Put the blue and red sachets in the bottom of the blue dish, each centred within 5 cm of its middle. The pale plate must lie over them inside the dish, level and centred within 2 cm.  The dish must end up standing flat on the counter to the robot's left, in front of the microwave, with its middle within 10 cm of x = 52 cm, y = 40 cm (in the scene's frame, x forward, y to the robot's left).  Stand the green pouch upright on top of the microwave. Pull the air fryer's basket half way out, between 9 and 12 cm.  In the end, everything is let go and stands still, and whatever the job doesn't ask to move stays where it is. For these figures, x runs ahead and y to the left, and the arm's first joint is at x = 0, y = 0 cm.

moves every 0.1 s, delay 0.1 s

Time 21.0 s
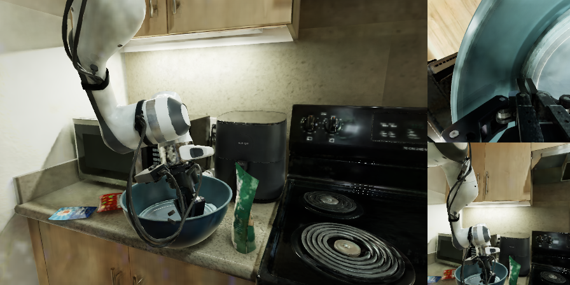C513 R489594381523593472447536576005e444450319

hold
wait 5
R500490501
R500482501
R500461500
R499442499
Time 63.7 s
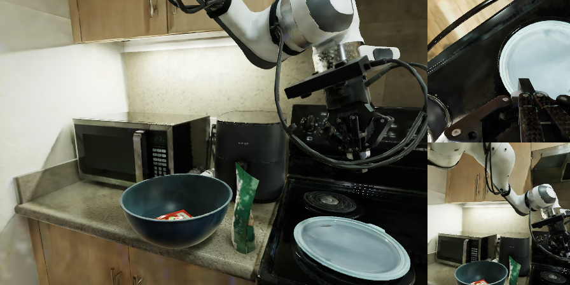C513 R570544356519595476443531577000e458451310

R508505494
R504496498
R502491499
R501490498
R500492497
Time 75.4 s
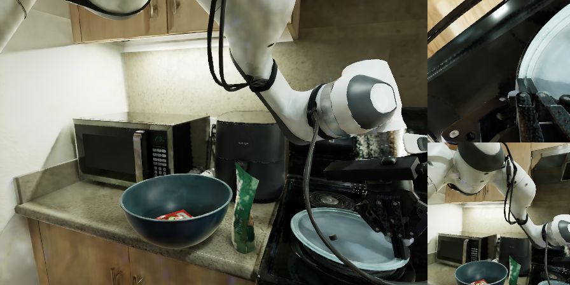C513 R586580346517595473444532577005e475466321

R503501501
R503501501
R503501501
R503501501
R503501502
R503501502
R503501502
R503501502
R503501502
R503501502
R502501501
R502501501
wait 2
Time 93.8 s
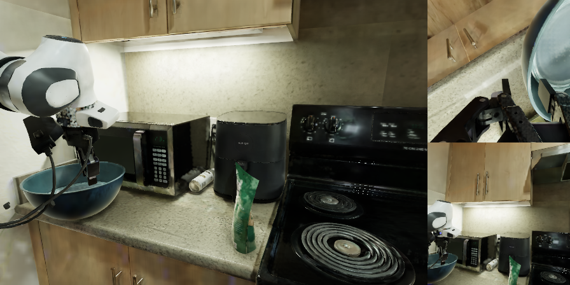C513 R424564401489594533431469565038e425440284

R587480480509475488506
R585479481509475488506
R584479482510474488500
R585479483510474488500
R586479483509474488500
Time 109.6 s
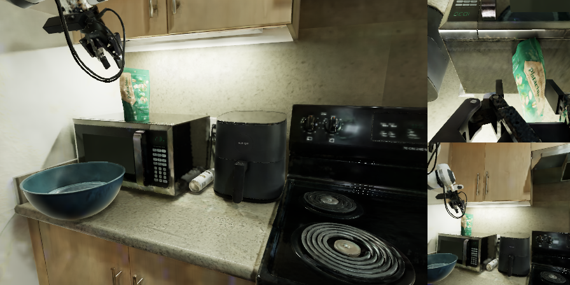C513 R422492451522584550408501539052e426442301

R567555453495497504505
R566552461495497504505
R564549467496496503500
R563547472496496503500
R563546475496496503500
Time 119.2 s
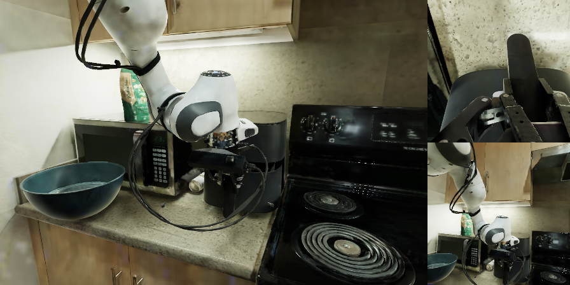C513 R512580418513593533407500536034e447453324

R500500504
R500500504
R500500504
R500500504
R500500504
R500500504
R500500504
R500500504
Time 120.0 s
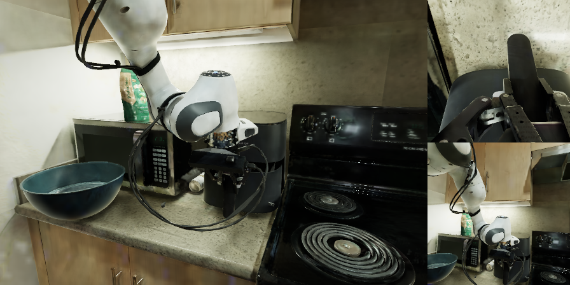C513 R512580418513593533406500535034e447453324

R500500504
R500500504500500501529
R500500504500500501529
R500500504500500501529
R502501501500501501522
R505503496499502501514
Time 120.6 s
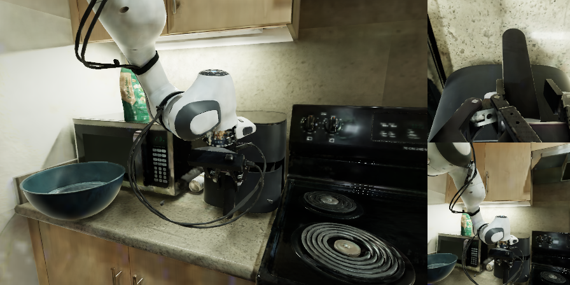C513 R510579421512593534405500532059e446454324

R507504494499503501505
R506504495
R505503496
R502502498
hold
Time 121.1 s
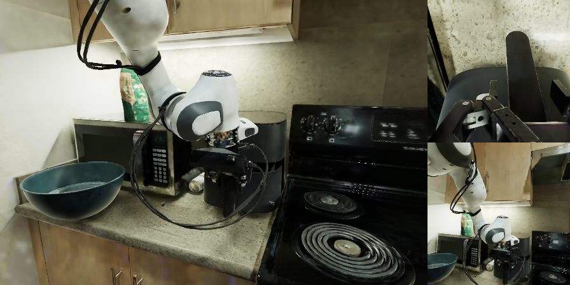C513 R512580419512594533406500534064e447454324

hold
hold
hold
R497495497
R496490493
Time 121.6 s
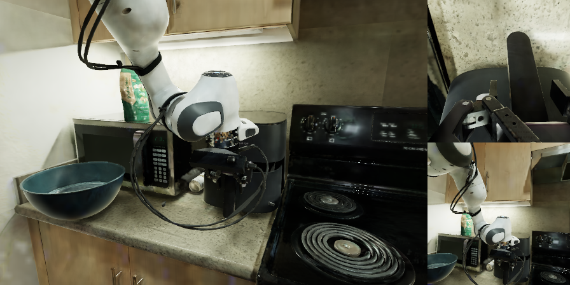C513 R512580419512594533406500535064e447454324

R492478482
R487466472
R483458463
R480456458
R480463461
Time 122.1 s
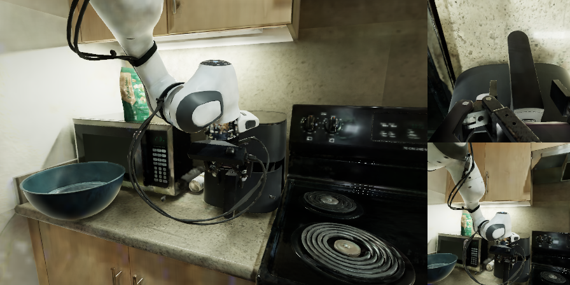C513 R511571414513593533407500536064e444450318

R482472467
R485484475
R488492483
R491497488
R493499490
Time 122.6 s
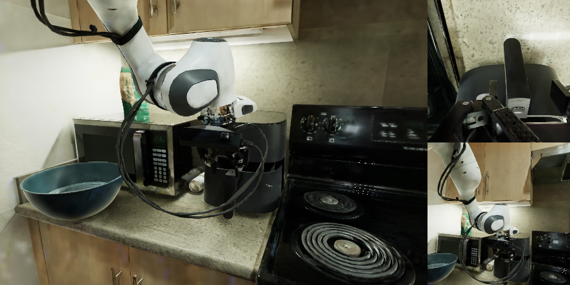C513 R508565408512593534407498536064e441445307

R494499491
R495498492
R496497493
R497497495
R498497497
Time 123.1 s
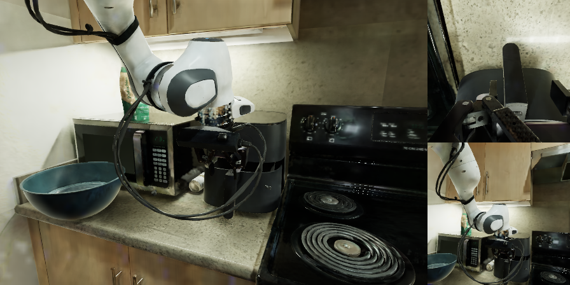C513 R507565406512594533406499535064e441444306

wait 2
R501501502
R502501502
R502501502
R502501502
R502501502
R502501502
R502501502
R502501502
R502501502
R502502502
R502502502
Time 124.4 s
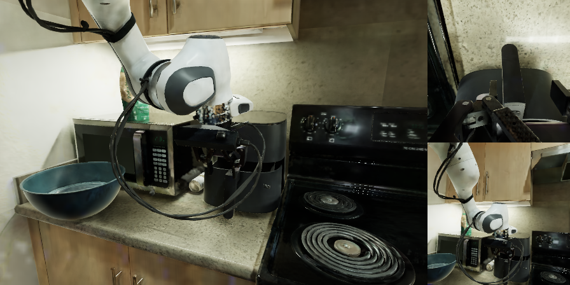C513 R506564406512594533406499535064e440444304

R501501502
hold
hold
hold
hold
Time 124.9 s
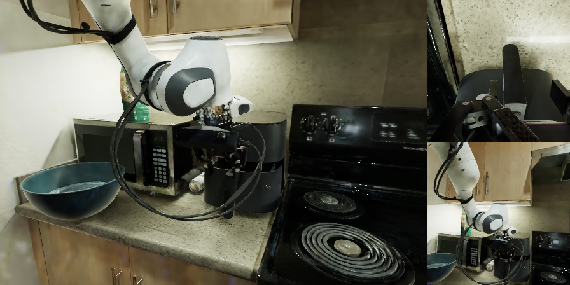C513 R506564406512593533406500535064e441444305

hold
hold
hold
hold
hold
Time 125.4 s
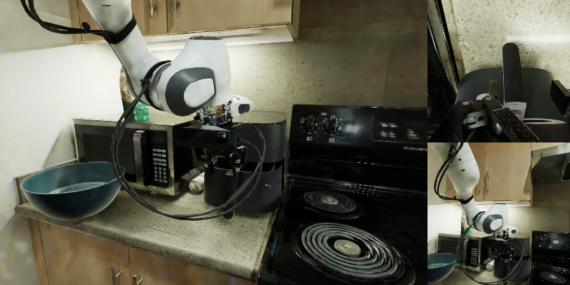C513 R507564406512593533406500535064e441444305

hold
hold
hold
hold
hold
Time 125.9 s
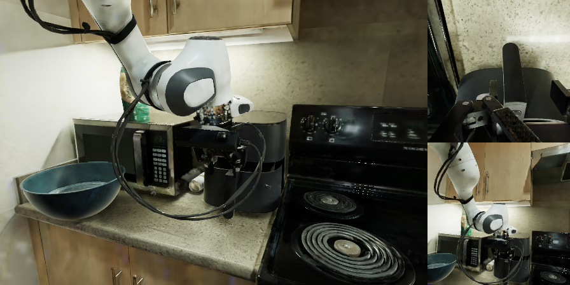C513 R507564406512593533406500535064e441444305

hold
hold
hold
hold
hold
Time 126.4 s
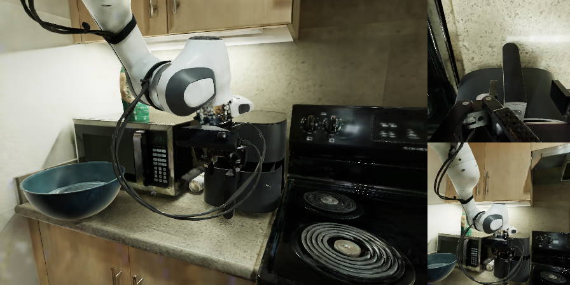C513 R507564406512593533406500535064e441444305

done
